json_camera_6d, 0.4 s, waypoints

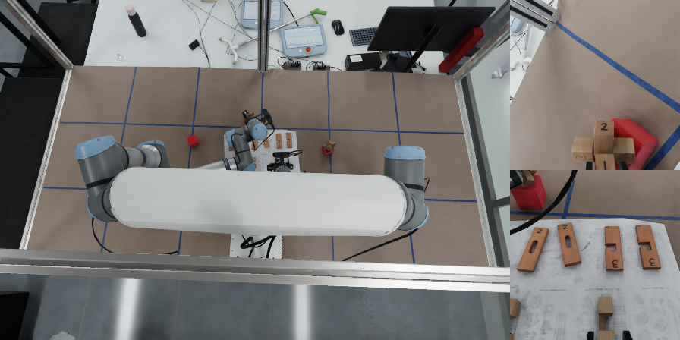R 128 -35 1647, -2 -27 96, 100 -3 1, 29. L -41 -285 1701, -21 -36 91, 48 77 42, 28. Camera 1635, -1 -30 -95
{"right": {"position": [0.128, -0.035, 1.647], "rotation": [-0.030, -0.964, -0.266, 0.999, -0.034, 0.011], "gripper": 0.029}, "left": {"position": [-0.041, -0.285, 1.701], "rotation": [0.853, -0.523, -0.009, 0.479, 0.773, 0.416], "gripper": 0.028}}

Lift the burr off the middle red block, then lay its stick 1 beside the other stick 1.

{"right": {"position": [0.128, -0.035, 1.648], "rotation": [-0.030, -0.964, -0.266, 0.999, -0.034, 0.011], "gripper": 0.028}, "left": {"position": [-0.041, -0.285, 1.701], "rotation": [0.853, -0.522, -0.014, 0.479, 0.770, 0.423], "gripper": 0.000}}
